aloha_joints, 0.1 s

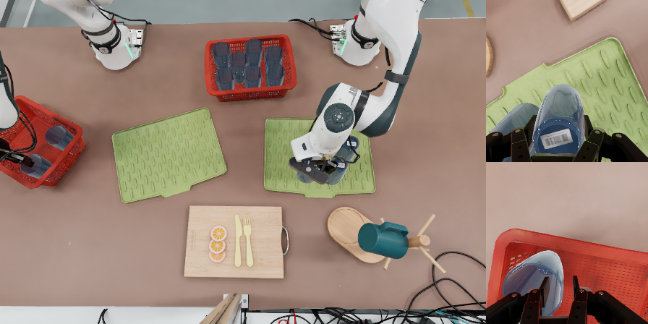R joints 0 18 -21 -121 9 136 -9, 536 -726 116, -2 0 -100, -29 -96 1, 36. L joints -21 24 -5 -113 4 137 4, 548 268 93, -3 0 -100, -53 -85 1, 66. Camera 891 64 1040, -35 -3 -93, 0 100 -3
[-0.365, 0.424, -0.091, -1.976, 0.066, 2.384, 0.065, 0.74, -0.009, 0.314, -0.363, -2.109, 0.153, 2.378, -0.159, 0.41]

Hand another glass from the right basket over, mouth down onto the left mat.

[-0.367, 0.432, -0.090, -1.958, 0.070, 2.366, 0.069, 0.89, -0.020, 0.316, -0.352, -2.123, 0.162, 2.410, -0.173, 0.36]
